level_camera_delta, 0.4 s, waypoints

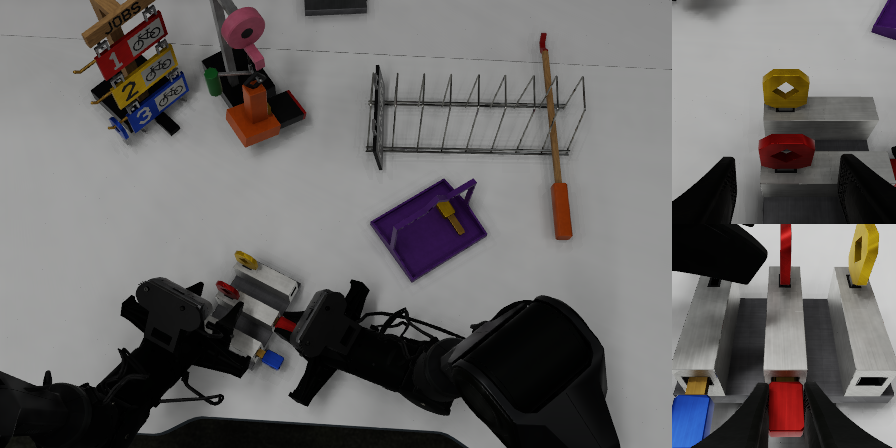R -60 914 254, -75 53 40, 47 0 88, 17. L -149 871 273, 38 56 74, 89 1 -46, 51. Camera 954, 0 92 40, 100 0 0

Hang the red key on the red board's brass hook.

R498500501499500499483 L510514519502502499494
